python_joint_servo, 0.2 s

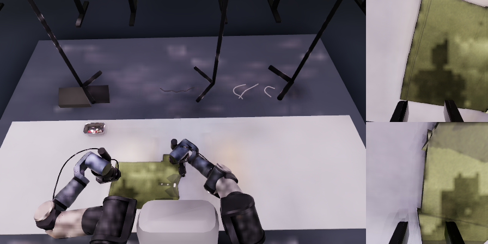R joints -67 -7 42 -50 -29 69 126, 411 13 16, 16 8 -98, -20 98 4, 39. L joints -8 71 -1 -117 64 85 48, 254 376 139, 0 0 -100, 21 -98 0, 39. Camera -122 -25 1336, 53 1 -85, -1 -100 -1
right.servo_j([-1.169, -0.122, 0.727, -0.873, -0.512, 1.201, 2.206])
right.gripper.move(0.039)
left.servo_j([-0.143, 1.240, -0.025, -2.046, 1.120, 1.476, 0.846])
left.gripper.move(0.039)

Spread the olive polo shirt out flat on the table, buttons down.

right.servo_j([-1.172, -0.120, 0.728, -0.869, -0.512, 1.202, 2.207])
